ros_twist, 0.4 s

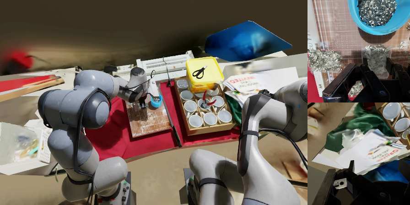R 244 -508 419, 40 -32 -86, 62 79 -1, 88. L 474 71 62, 1 -1 -100, -98 -17 -1, 41. Camera -123 16 1096, 51 -2 -86, -6 -100 -1

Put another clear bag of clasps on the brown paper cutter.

right_twist: {linear: {x: 0.000, y: 0.000, z: 0.000}, angular: {x: 0.00, y: 0.00, z: 0.00}}
right_gripper: {position: 0.088}
left_twist: {linear: {x: 0.000, y: 0.001, z: -0.001}, angular: {x: 0.00, y: 0.00, z: 0.00}}
left_gripper: {position: 0.001}
